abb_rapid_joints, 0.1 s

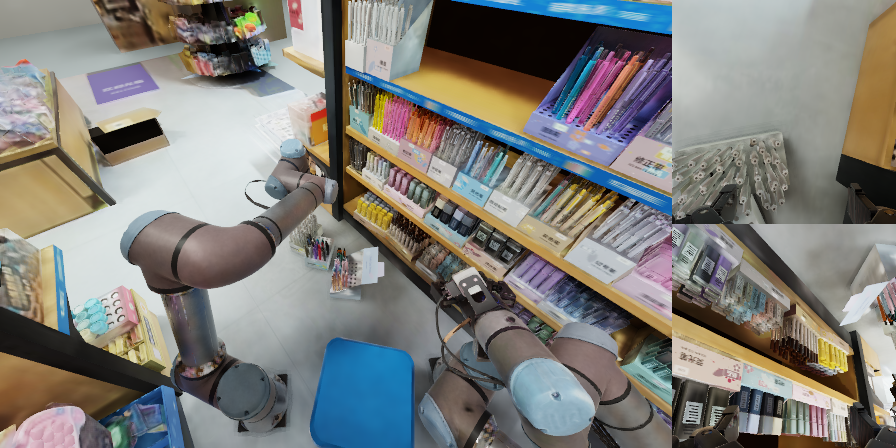R joints 127 -164 136 -113 -128 24, 150 -230 423, 86 -12 -50, 11 99 -5, 88. L joints 63 -70 89 -120 -90 107, 655 132 202, 16 -8 -98, 72 -67 18, 87. Camera -129 68 966, 65 -4 -76, -9 -100 -3
T_ROB_R: MoveAbsJ [127.1,-163.8,136.0,-112.8,-127.9,24.5], vmax, fine, tool0;
T_ROB_R: g_MoveTo 87.6;
T_ROB_L: MoveAbsJ [63.5,-69.7,89.2,-120.4,-89.6,107.2], vmax, fine, tool0;
T_ROB_L: g_MoveTo 87.0;

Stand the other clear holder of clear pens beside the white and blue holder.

T_ROB_L: MoveAbsJ [63.4,-69.5,89.7,-121.8,-89.5,99.4], vmax, fine, tool0;
T_ROB_L: g_MoveTo 87.3;
